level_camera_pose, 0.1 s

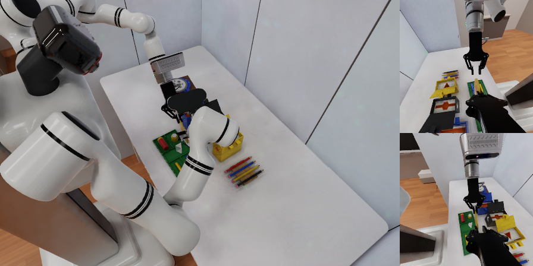R -39 650 495, -23 79 57, 93 1 36, 20. L -72 670 567, 31 76 -57, -92 9 -39, 4. Camera 847, 0 80 61, 100 0 0
R490662374477579557593501536020 L482667392531576443408509461004

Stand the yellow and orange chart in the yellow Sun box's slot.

R490661374478581554593500537020 L484667390526577441407502462000
